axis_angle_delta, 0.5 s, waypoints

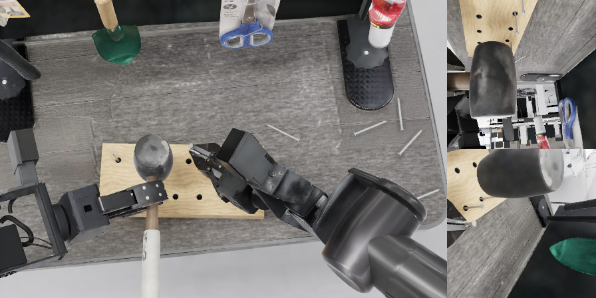R 472 5 78, 56 64 -53, 77 -64 5, 2. L 405 77 145, 26 -90 -35, 0 -36 93, 21. Camera 162 7 1112, 29 -3 -96, -11 -99 0

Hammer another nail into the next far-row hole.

right position: -0.2 0.8 -1.4; rotation: 0.87 -0.08 -0.48 5.2; gripper: 0.0
left position: 0.3 -0.3 -0.1; rotation: -0.87 -0.46 0.18 0.3; gripper: 0.0
